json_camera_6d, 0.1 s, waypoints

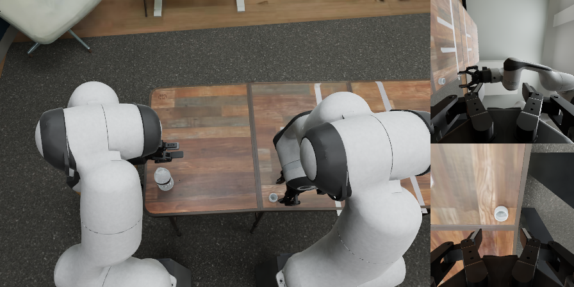R 238 173 1129, -32 41 85, 4 91 -42, 60. L -122 23 998, 99 -8 -8, -10 -41 -90, 60. Camera 1199, -1 -42 -91
{"right": {"position": [0.238, 0.173, 1.129], "rotation": [0.945, 0.103, 0.311, 0.039, 0.908, -0.418], "gripper": 0.060}, "left": {"position": [-0.122, 0.023, 0.998], "rotation": [-0.035, -0.907, 0.420, -0.104, -0.414, -0.904], "gripper": 0.060}}

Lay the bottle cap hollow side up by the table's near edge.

{"done": true}
